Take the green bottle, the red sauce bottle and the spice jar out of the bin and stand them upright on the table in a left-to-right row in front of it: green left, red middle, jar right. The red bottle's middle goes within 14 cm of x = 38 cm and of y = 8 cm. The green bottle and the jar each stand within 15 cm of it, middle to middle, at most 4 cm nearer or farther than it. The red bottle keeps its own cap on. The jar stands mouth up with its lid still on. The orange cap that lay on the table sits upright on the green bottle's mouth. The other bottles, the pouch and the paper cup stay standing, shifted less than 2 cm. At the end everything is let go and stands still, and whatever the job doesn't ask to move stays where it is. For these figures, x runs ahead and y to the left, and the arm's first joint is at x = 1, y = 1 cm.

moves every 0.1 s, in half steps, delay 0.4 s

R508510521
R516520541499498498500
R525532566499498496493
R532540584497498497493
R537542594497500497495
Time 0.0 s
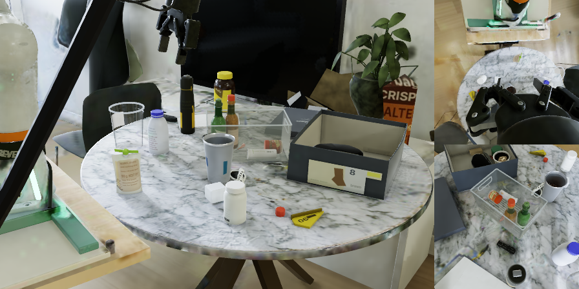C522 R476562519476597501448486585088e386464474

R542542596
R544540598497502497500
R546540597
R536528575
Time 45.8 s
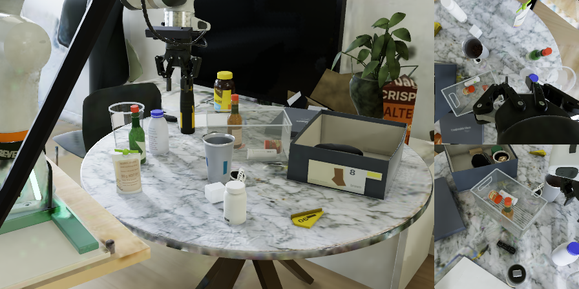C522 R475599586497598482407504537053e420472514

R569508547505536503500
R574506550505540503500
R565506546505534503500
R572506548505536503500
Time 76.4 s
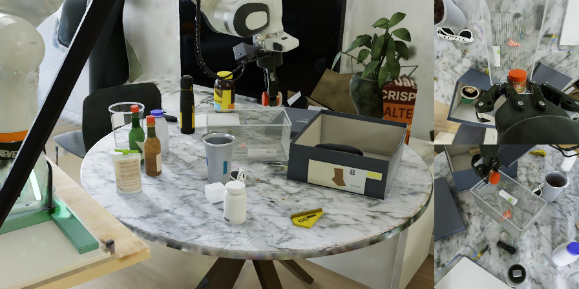C522 R545610597512599509499491600045e449499527

R501486489
R501486489
R502486491
R502484491
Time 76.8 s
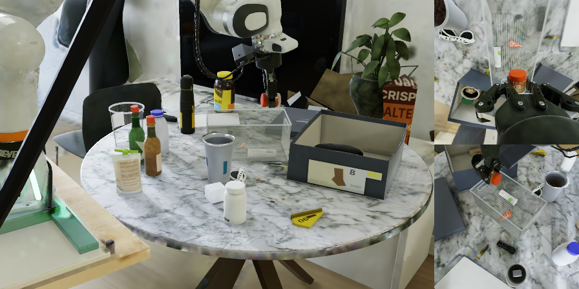C522 R544611596511599508498492600045e449498527

R500486492
R498486494
R498488492
R498488492
R498490492
R498490492
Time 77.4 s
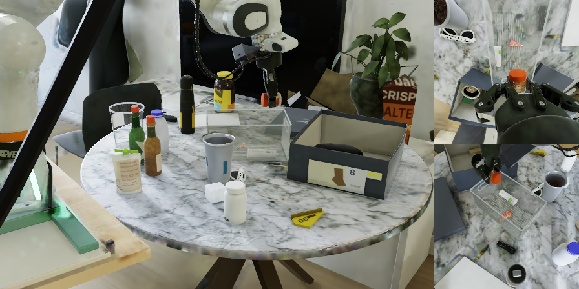C522 R545611596512599508498492600045e449498528

R498488494
R498488494
R498488494
R500488494
R500488494
R498490494
R496492495
R496494495
R496494495
R498494494
R498492494
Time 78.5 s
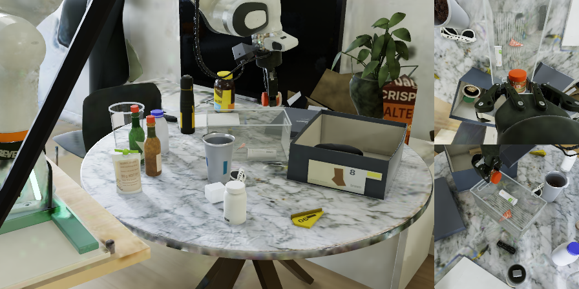C522 R545610596512599507498493600045e448498527

R499492496
R497492497
R497494497
R497494497
R498494494
R498494494
R481490483502508506490
R460488470506514513490
R438482455510520520490
R420478446513526525490
R416474445516526527490
R408474445518528528490
R404474446518528528490
R401476445518526528490
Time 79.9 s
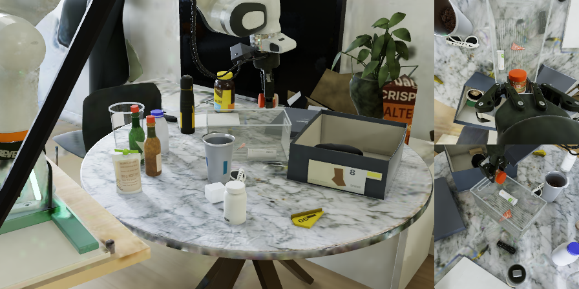C522 R541610592508599508503492600044e447495525

R401476445518526528490
R401476445518526528490
R406476447518524528490
R408476447518524528490
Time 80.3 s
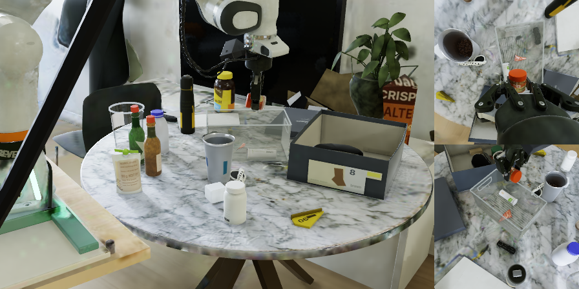C522 R530608583497599515517486598044e444487519

R409476449520526528490
R416476451520526526490
R416476451520526526490
R416476451520526526490
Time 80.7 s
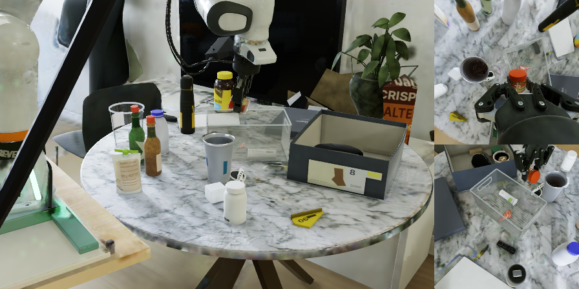C522 R517607575486596522532483593044e439480512

R421478456519526524490
R421478456519526524490
R421478456520526526490
R425480457519526524490
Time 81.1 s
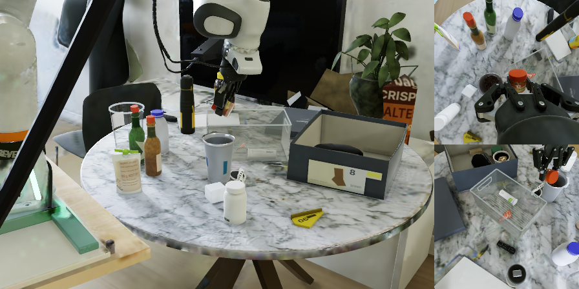C522 R505606566477592532545481587044e434475506

R427484454519528524490
R428490452519528524490
R433492454519528524490
R436504456520530528490
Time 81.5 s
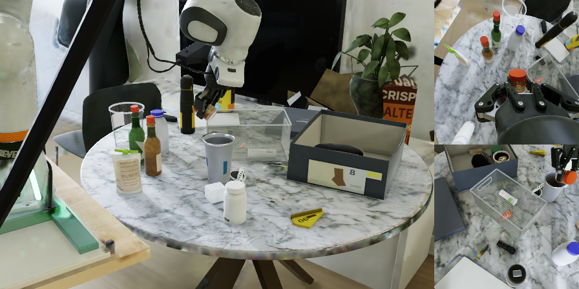C522 R493606559469586542558482580044e429471501

R439514459523534529490
R459512472519528522490
R471528477519530524490
R481544485520532528490
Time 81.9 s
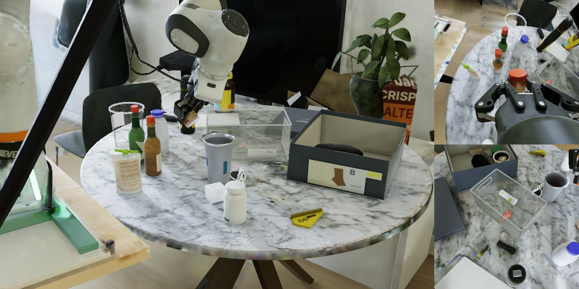C522 R481607551464578551569485571044e426469497

R492566492521534531490
R502588493522534533490
R512590497518530528490
R521596500518528526490
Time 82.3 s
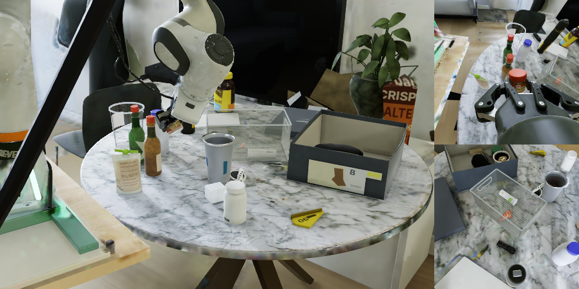C522 R472610545463569562580490559044e428469495

R528596505518526526490
R533588507517524522490
R535584507514518515490
R535576507511514509490
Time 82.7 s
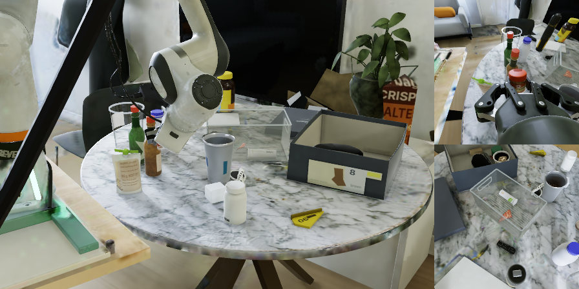C522 R467620542463558573589498546044e439475496

R534564509507510504490
R534550511507508502490
R533540514506506500490
R531534514504506501490
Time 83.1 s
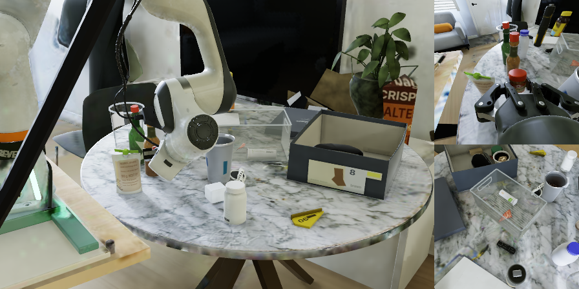C522 R466632542464550579592505538044e452485497

R530530512504506501490
R528530511504506501490
R528530511504506499490
R528530511504506499490
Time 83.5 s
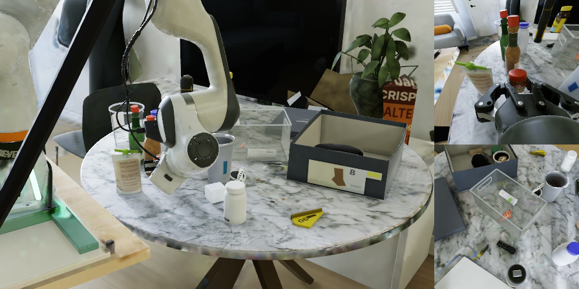C522 R467639541465548580593506537044e458492498

R528526511504506499490
R527522509504506499490
R527518509504506499490
R527514509504506499490
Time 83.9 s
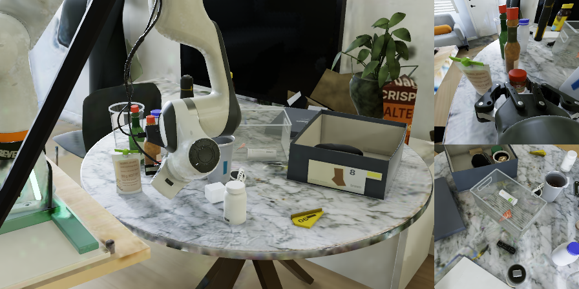C522 R467641542464548580593506537044e460494498

R527512509504506499490
R527510509504508499490
R526510509504508499490
R523510506504506501490
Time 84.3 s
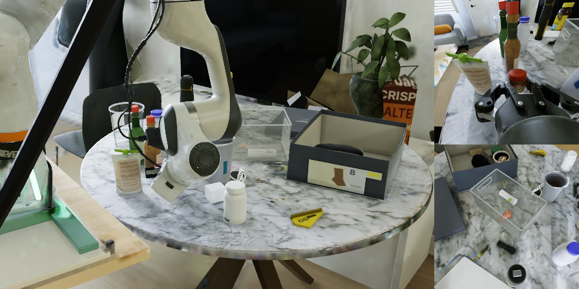C522 R467643542464548580592506538044e462496498

R518508505
R516506506
R514506506
R514504506
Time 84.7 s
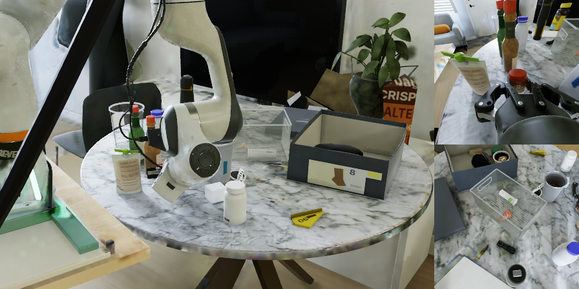C522 R468643542465548581593506536044e462497498

R514504506
R514504506
R514504506
R514504506
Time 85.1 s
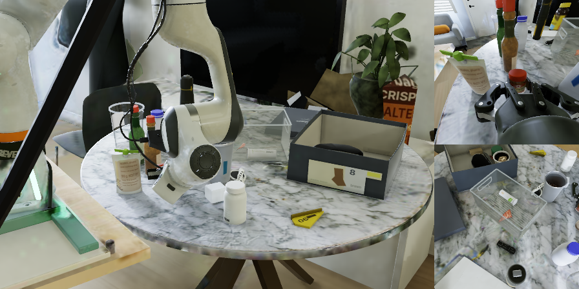C522 R469644542466548581593506536044e463497498

R514504504
R509504504
R505502503
hold
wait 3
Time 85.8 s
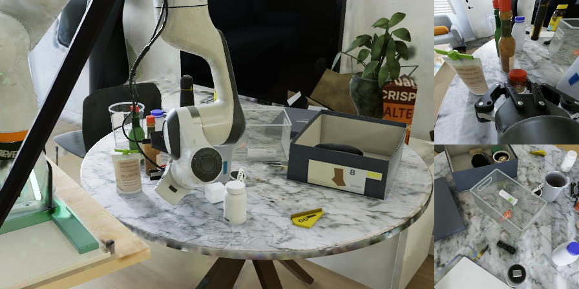C522 R470644543467546582594505535044e463498497

R500498500498500499522
R500498500498500499522
R498498501498500499522
R498498499498500499514
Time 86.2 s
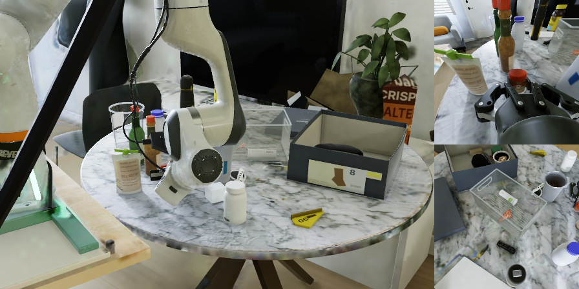C522 R471645543467546582594505535044e464499497

hold
hold
hold
hold
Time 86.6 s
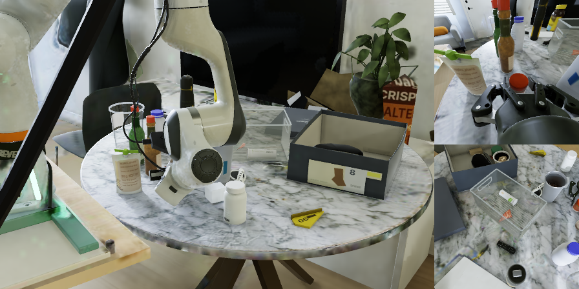C522 R471645543467546582594505535064e464499497

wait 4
R505484480
R513470463
R520446445
R521428434
R516392439
R513364449502498508500
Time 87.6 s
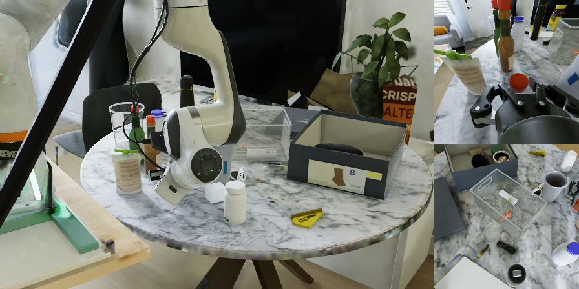C522 R471644543468547582594505534067e463498497

R506366461502498508500
R500380471500498508500
R493418481500500508500
R486452487500500508500
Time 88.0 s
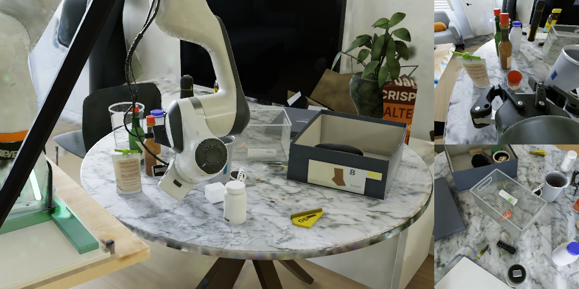C522 R475636535469548582594502534067e459491494

R485476490500498508500
R485490490499498511500
R489494489499498511500
R493494490498498509500
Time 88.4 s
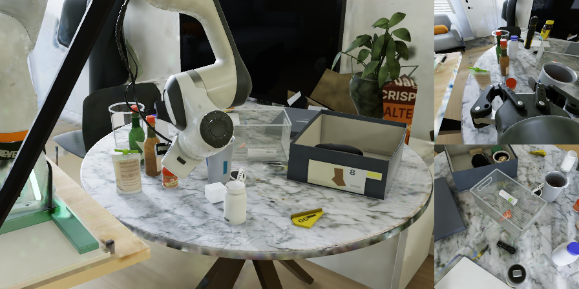C522 R478621532469548582594501534067e449481491

R493494490498498509500
R495494489500498508500
R495494489500498508500
R495494489500498508500
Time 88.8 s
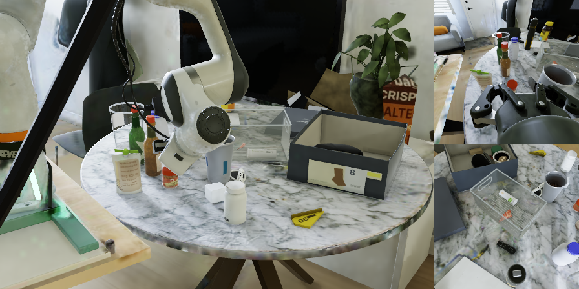C522 R476620532469548582594502534067e447480490

R495494489500498508500
R495494489500498508500
R497494490500498508500
R500494494
R503496497
R506498500
R506498500
R506498500
